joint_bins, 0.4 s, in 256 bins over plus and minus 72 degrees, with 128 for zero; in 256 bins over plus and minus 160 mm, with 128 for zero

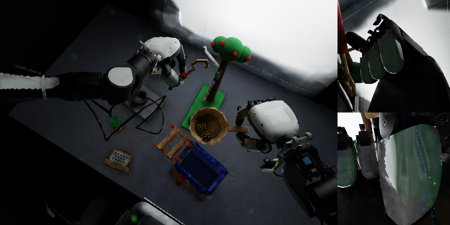R joints -19 -55 56 -19 13 -38, 434 -57 176, -22 66 -72, -83 -51 -22, 16, tips 35 92 71, 35 51 76, 22 75 8, 38 73 -4, 53 71 -16. L joints 16 -52 51 84 44 -61, 493 152 185, 24 -75 -61, 95 30 1, 15, tips 28 -93 77, 26 -51 79, 19 -74 16, 36 -73 4, 52 -73 -8. Camera 186 16 740, 32 19 -93, 51 -86 0

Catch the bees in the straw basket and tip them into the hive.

127 147 109 140 129 90 0 128 128 128 128 128 128 128 128 128 128 128 128 128 128 128 128 128 128 128 128 128 0 128 128 128 128 128 128 128 128 128 128 128 128 128 128 128
